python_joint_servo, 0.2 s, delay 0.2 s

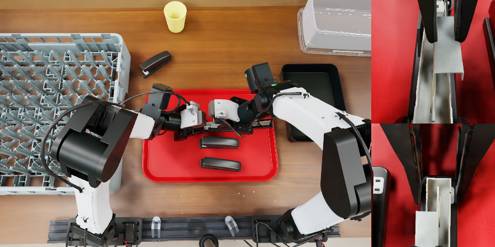R joints 13 104 58 -37 -33 -75, 294 -82 55, -3 56 -83, 100 0 -4, 11. L joints -22 122 48 19 55 51, 300 -31 16, -1 -89 -46, -100 1 1, 29. Camera 64 30 785, 31 0 -95, -2 -100 0
right.servo_j([0.226, 1.821, 1.019, -0.642, -0.568, -1.302])
right.gripper.move(0.011)
left.servo_j([-0.379, 2.122, 0.843, 0.325, 0.953, 0.890])
left.gripper.move(0.029)

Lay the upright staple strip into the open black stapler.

right.servo_j([0.226, 1.833, 1.022, -0.615, -0.567, -1.297])
right.gripper.move(0.005)
left.servo_j([-0.377, 2.121, 0.840, 0.320, 0.935, 0.899])
left.gripper.move(0.000)
